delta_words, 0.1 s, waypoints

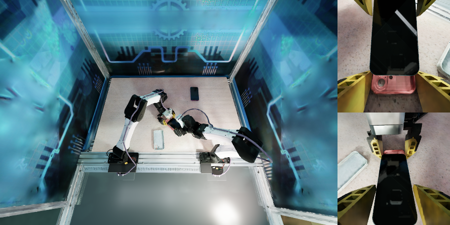R 71 909 401, -47 75 46, 70 0 71, 71. L -2 959 473, 52 68 -51, -69 -1 -72, 74. Camera 972, -1 87 50, 100 1 0

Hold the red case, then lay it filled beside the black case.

R left 4 down 3 away 4 tipaway 0 close 7 L left 5 down 8 away 1 tipaway 1 cw 1 tipleft 2 close 42
